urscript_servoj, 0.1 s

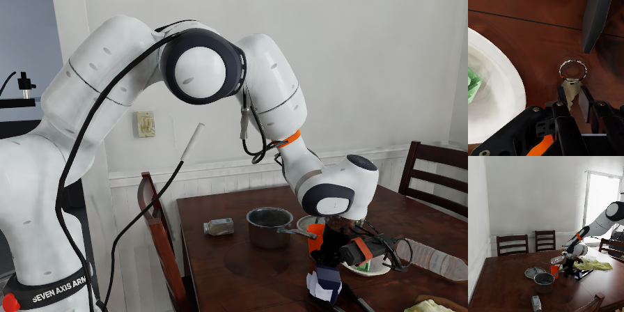R joints -51 46 23 -106 3 147 -104, 563 -270 14, 9 24 -97, -92 38 0, 20. Camera -125 -592 527, 70 67 -24, 69 -73 -3
servoj([-0.8895, 0.7947, 0.3941, -1.8543, 0.0460, 2.5614, -1.8080])
rq_move(196)

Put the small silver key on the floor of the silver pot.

servoj([-0.9106, 0.7349, 0.4089, -1.8327, 0.0544, 2.4791, -1.8059])
rq_move(255)
